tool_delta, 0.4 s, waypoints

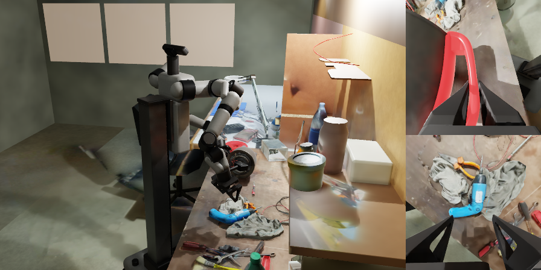R 108 737 1307, 25 95 17, 55 1 -83, 78. L 108 816 1778, 10 70 -70, -89 38 25, 19. Base. Camera 868, 0 34 94, 100 0 0

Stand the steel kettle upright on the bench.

R500500500500500500501 L510490484500500501481 B500500500
